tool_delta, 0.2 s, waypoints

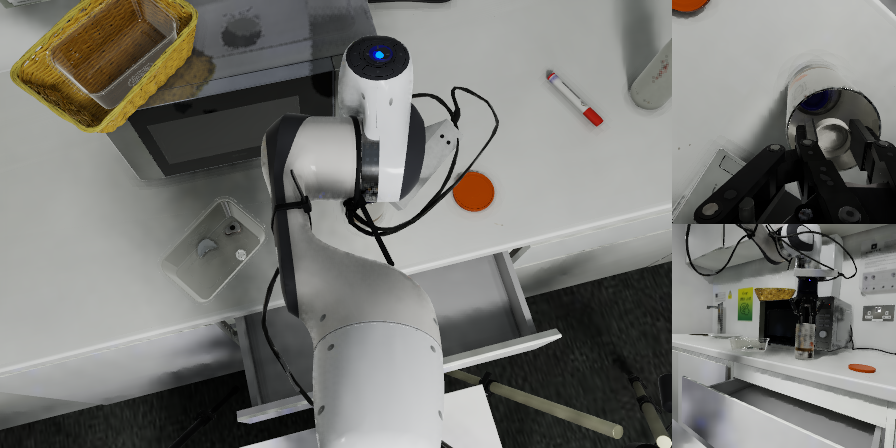R 50 914 382, 1 100 -2, -64 -1 -77, 30. Camera 1050, 0 95 32, 100 0 0

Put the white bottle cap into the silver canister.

R501501501501498501470
